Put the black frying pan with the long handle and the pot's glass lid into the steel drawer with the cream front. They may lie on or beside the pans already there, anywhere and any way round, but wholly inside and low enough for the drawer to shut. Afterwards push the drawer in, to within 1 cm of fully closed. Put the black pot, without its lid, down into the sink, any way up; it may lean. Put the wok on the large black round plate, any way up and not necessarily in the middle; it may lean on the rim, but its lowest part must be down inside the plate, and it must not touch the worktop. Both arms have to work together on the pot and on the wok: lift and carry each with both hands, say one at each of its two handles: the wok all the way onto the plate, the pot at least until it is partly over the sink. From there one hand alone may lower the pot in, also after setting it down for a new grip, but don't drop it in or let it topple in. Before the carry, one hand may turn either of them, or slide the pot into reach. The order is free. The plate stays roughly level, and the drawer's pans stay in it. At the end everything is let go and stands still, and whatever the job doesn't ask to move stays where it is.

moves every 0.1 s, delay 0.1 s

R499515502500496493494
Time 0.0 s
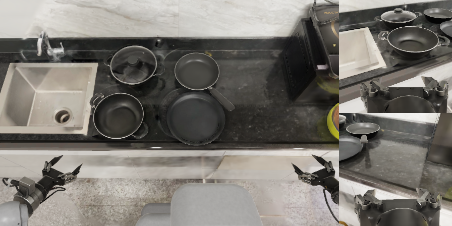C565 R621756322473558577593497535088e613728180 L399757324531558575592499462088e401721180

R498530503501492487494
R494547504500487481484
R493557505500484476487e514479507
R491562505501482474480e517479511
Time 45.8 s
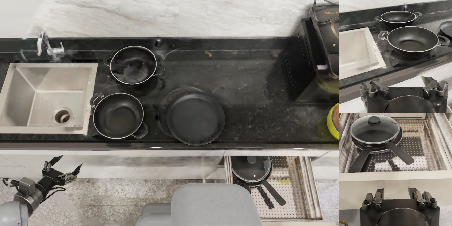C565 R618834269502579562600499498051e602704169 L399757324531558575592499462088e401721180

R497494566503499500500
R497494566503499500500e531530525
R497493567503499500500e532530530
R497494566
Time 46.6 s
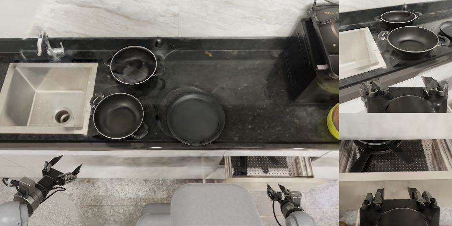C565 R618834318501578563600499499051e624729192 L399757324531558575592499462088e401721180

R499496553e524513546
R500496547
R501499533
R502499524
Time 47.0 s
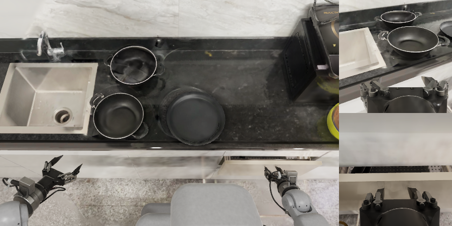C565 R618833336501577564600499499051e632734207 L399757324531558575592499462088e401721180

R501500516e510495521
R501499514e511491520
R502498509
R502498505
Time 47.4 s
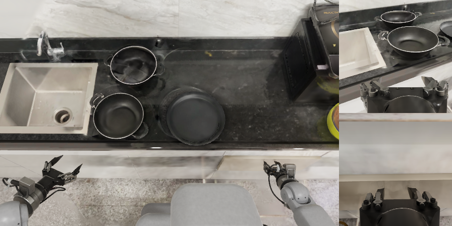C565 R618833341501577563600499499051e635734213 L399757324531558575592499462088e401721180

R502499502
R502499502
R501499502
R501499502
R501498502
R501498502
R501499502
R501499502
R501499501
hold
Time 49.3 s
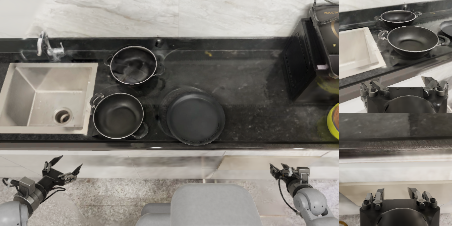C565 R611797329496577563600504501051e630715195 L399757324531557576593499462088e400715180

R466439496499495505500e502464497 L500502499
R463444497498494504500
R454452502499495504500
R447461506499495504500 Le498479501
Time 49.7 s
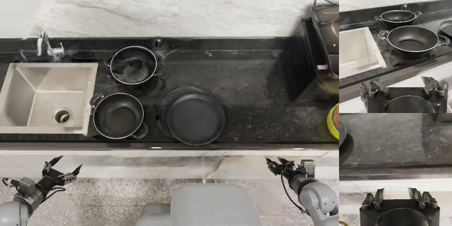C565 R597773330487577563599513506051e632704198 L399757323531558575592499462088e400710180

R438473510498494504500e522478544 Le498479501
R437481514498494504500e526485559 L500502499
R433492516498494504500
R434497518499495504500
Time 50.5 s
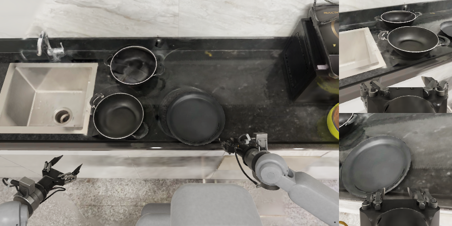C565 R544762348469575559595526517051e644709256 L399757324531558575592499462088e399706180

R436499521498495504500e471538582
R436499522498496504500e463541575
R436501521498497505500 L503501514499494495493
R436500521498496505500 L506503527498489491493
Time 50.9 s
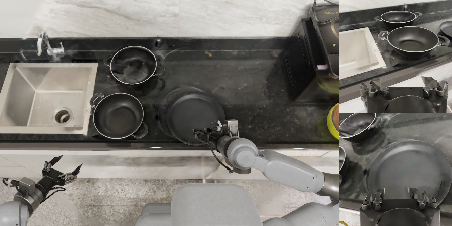C565 R518760358461573556592532522051e633721287 L398757326529558576594497466086e398705182

R450501518498497503500 L512504529497490490483e479495519
R465502514499498502500e470514529 L511503528497490490486e479488520
R470502512499498502500e474512521 L509506526497490491491
R468503510 L509505526497490491500
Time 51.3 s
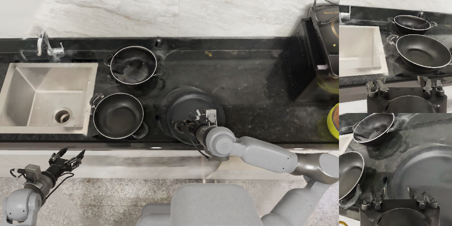C565 R500759365455572553589537525051e618727305 L402758338525557579597482483070e389705191

R455501516499498502500 L513505537496485486488e472499534
R442501520499496504500 L516505550496480482488e464497550
R441502522498497504500 L516508544496484485485
R446503521498497503500e451512522 L514507534496488489491
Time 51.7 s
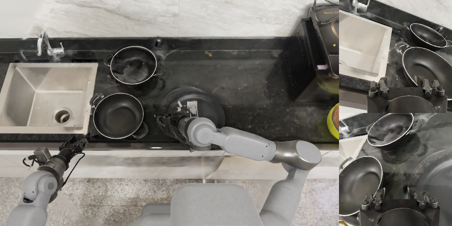C565 R478758373449570551586542528051e604730315 L408760355517557580591460509056e380705204

R470502513e471510511 L506503518498493494494
R493504504 L502500506
R501504500 L498501500
R500504499 L498501500
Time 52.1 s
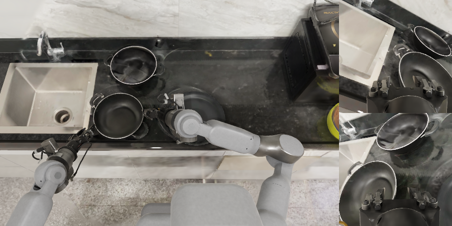C565 R471758377447569550585544530051e595732320 L410761360515558580589456515051e376706212

R500504499 L498501500
R500504499
R500503498
R500502499
hold
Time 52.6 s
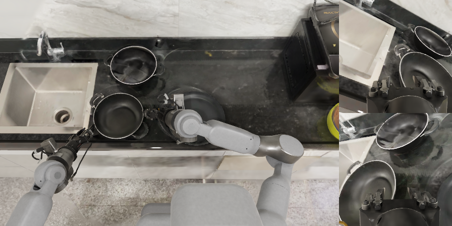C565 R471759377447569550585544530051e594733320 L410761360515558580588456515051e375706214

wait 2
R491512508 L502510513
R482523516 L504519527
R479530518 L506526531
R480528519 L505526531
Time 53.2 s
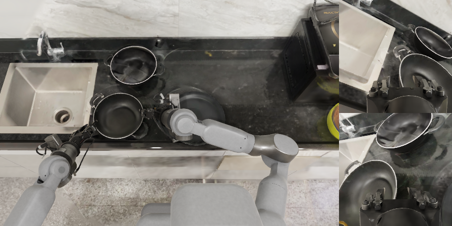C565 R465766382447569550585544530051e590735321 L411766369515557581588456515051e372705223

R484523516 L504522525
R488519513 L503518519
R494510508500501500460 L501511510499501501460
R499504503500501500460 L501505503499501501460
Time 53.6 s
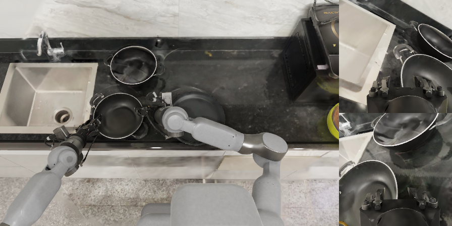C565 R460773387447569549585543530040e585737322 L412773377515557580589456515039e370705234

R500499501500500500461 L501501500500500500462
R500499500500500500480 L502501499500500500481
R502500502500501499494 L500502499499500500495
R503500502 L498502499
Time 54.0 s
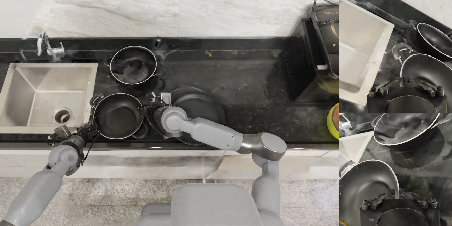C565 R459773387447569549585544530006e584738322 L413773377516557580589456514003e370705235

R503501502 L498502499
R503501503 L498502499
R503500503 L498502499
R503500503 L498502499
R503500503 L498502499
R503501503 L498502499
R503501503 L498502499
R503500503 L498502499
R503500503 L498502499
R503501503 L498502499
R507489502 L503490501
R511477500500502500496 L508478502500502500498
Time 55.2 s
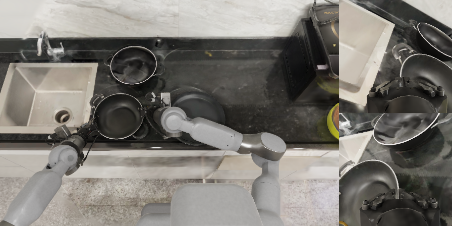C565 R459773386448570548585543529006e585737322 L414773376516559579588456515003e370705235

R521466502501504500496 L518467506502504501498
R528462503502505501496 L524463507502504501498
R540473503502505501496 L536473508501504500498
R548483503502505501496 L545484508501504500498
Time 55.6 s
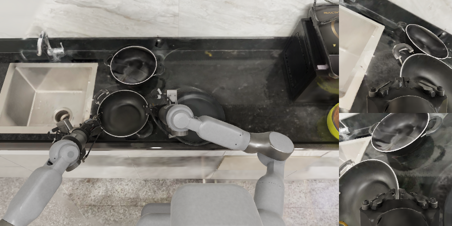C565 R470762385450570551587543525006e592734320 L424762378520558579589456510003e369705239

R553491502501505500496 L549493507501505501498
R553493502501505500496 L550495507501505501499
R553494502501505500496e538505475 L550496507501504500499
R554495502501505500496e537505472 L550497506501504500499
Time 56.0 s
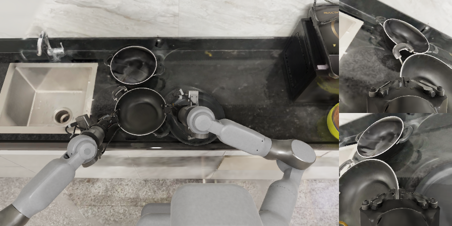C565 R491761384454570555588543520005e608733311 L445760380525558578590456504003e369705252

R553495501501505500496 L550497506500505500499
R553495501501505500496 L550497506500505500499
R554495502501505500496 L550497507501504501499
R554495502501505500496 L551497507501504501499
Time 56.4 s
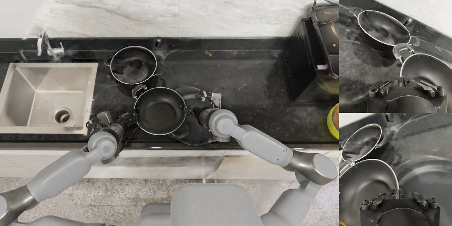C565 R512760382457570557589543514005e622732298 L466760381529558576590456499003e373704270

R554495502501505500496 L550497506500504500499
R553494502501505500496 L550497506500505500499
R551498502501505500496 L547501507501504500499
R548502502502505500496 L545505506501503500499
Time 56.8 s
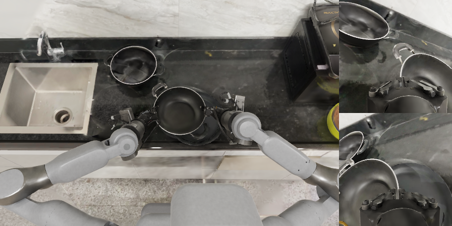C565 R533760381460570559589544509005e633728284 L486760383534558574590456493003e380703288

R539512502501503500496 L536514504
R530518503 L527521503500501500499
R520520503 L517524501
R514519502 L510522501
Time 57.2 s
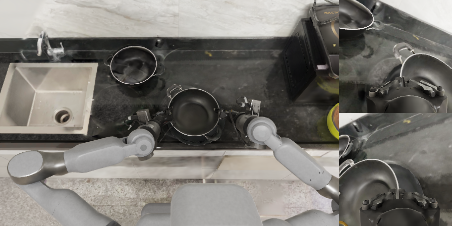C565 R545767381461570560590544507005e639725273 L498767383535557574589456492002e387705299

R508514502 L504517501
R504510502 L501513500e503497504
R503503503 L499506501e502494502
R502499503
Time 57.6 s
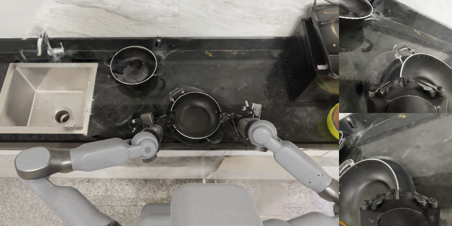C565 R546772381461570560590544507005e640725271 L500771383536557574589456491002e389707302

R502499502
R502499502
R502499502
R502499502
R502499502
R502499502
R502499502501501499530 L499501500500500501533
R502499502501501499530 L499501500500500501533
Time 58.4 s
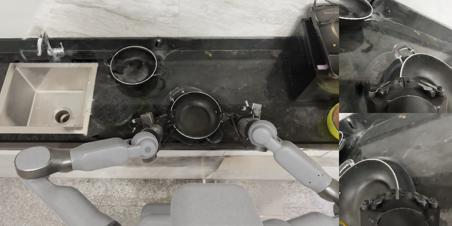C565 R547772381462569561590543507010e640725271 L499772383535557574589456492009e389706302

R499499500500500500524 L500501500499500500525
R498499499500500501507 L501500500500501500507
hold
hold
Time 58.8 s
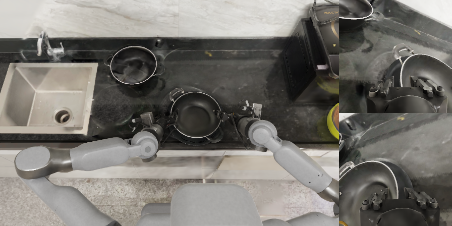C565 R547772382462569562590543506034e640725271 L499772384535557574590456491033e389706302

hold
hold
R507488489 L495492488
R514477479 L490483477
R510470486506494495500 L484476475500505504500
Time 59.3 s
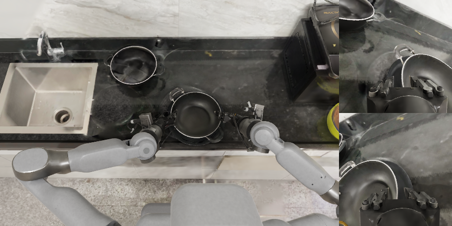C565 R550768377462569561590544506034e641723268 L497769380535558574590457492033e386704297

R501470495511488490500 L479474478500510508500
R487478514518481486505 L472479500502516515500
R477486530523476482505 L470487516503523520500
R478497527517480485507 L469492524502518518506
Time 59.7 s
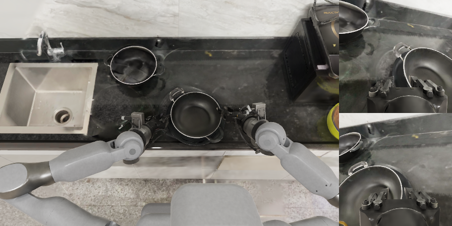C565 R546758382459562568591517539037e642720267 L488762376540565565591477466033e379699287

R485498522513485489505 L472495521501513515506
R487498521512487490500e495494516 L479496518501513513500
R487499520512487490500e495490517 L480497517501513513500
R480496529518480485500 L472496522501520519500
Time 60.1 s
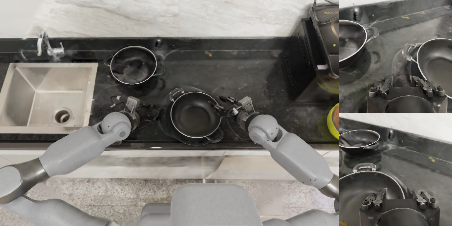C565 R539757391454556569581493559042e638722277 L479761384539572558585497447039e380692286

R473495536523475480500 L465495528502527525500e520443513
R471497537525474479506 L456494535503527528506
R471498537525473479506 L453494534502526529506
R469502534524474479506 L456494533501526527506e535454521
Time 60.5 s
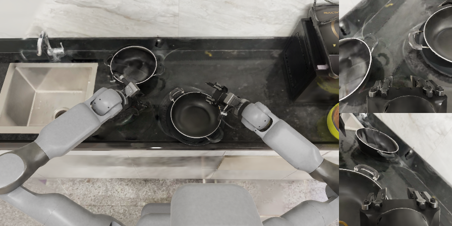C565 R526754405442547567542447574046e632720289 L465760395531584545550526417043e389676291

R468502533525474479500 L459493532502527527500e540455522
R464506527525474479500 L457494530502525527500
R463507525525475479500 L461495528502524525500
R464509519522477480500 L469496523502520520500
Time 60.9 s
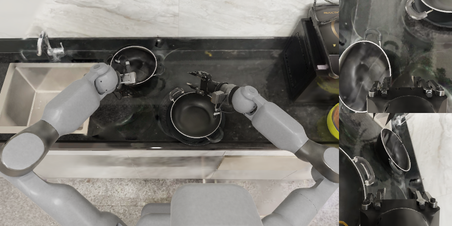C565 R510755416431544558492416554049e622718304 L451758407515591539501540408046e401663298

R468508517520479482500e468502527 L475497518501515516500
R476506514516484487500e474505520 L486499510500508509500
R483505512511489491500 L496500504500502503500
R493504508505495495500 L499502500
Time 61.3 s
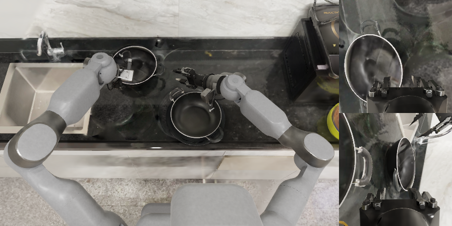C565 R499758421427546550462411527049e612717313 L445756412508591540483540410046e407660301

R499501504 L500502499
R502501502 L500502499
R501501501 L500502499
R502501501
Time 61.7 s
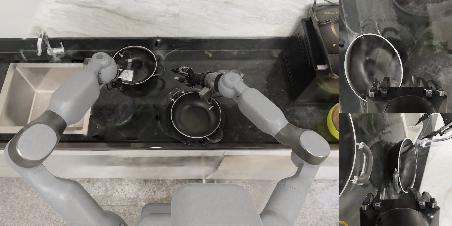C565 R498758422427547550461412526049e609717315 L445757412508592540483540410046e407660302

R502501501
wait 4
R487508508 L501516506
R474515515 L502531512
R467520517 L502539514
R471521519 L501537515
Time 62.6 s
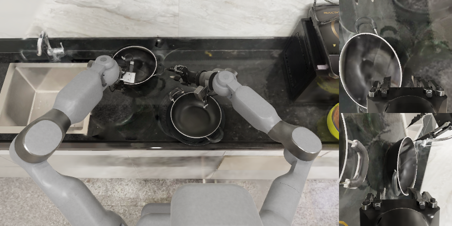C565 R490762427427546550461411526049e602719319 L446767415507592539482540410046e409664307

R478517517 L502530513
R483514513e477512507 L502523511
R493508508500501500460e488510503 L501510507500499499460
R498503502500500500460 L500502503500499499460
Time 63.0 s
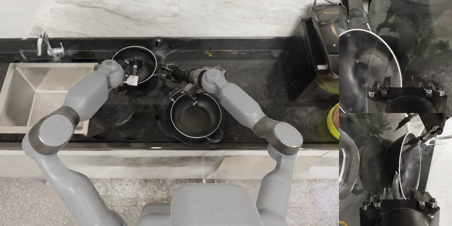C565 R482768433427547550461412526039e593722324 L447777419507592539483539410034e412670312

R500500501500500500462 L500497503501500499466
R500500500500500500481 L500498502500500500486
R501502501500501500483
R502502501500501500483
